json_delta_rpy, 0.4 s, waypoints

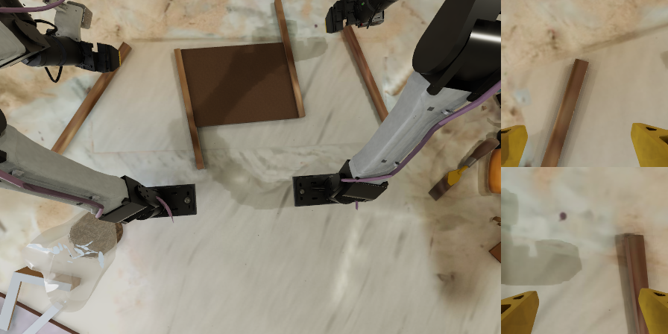R 465 -321 96, 26 7 -96, 16 -99 -3, 80. L 408 363 111, 48 -15 -86, -30 -95 0, 81. Camera 57 3 673, 3 -4 -100, -7 -100 4

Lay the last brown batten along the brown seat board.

{"right": {"position": {"x": -41.4, "y": -79.4, "z": -28.8}, "rotation": {"roll": 0.1, "pitch": -8.5, "yaw": 8.0}, "grip": 0.86}, "left": {"position": {"x": -15.4, "y": 40.5, "z": -63.5}, "rotation": {"roll": -1.3, "pitch": -2.7, "yaw": -17.7}}}
